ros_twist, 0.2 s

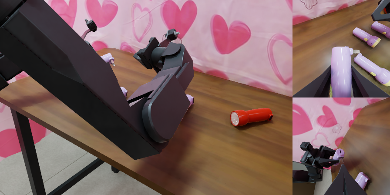R 492 -85 145, 10 97 -20, 52 -23 -82, 0. L 446 38 105, 64 -46 -61, -57 -82 2, 35. Camera -177 -638 469, 69 54 -48, 61 -79 0

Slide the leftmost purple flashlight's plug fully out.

right_twist: {linear: {x: -0.017, y: -0.019, z: -0.004}, angular: {x: -0.32, y: -0.08, z: -0.21}}
right_gripper: {position: 0.041}
left_twist: {linear: {x: -0.031, y: 0.120, z: -0.032}, angular: {x: 0.06, y: 0.33, z: 0.37}}
left_gripper: {position: 0.000}
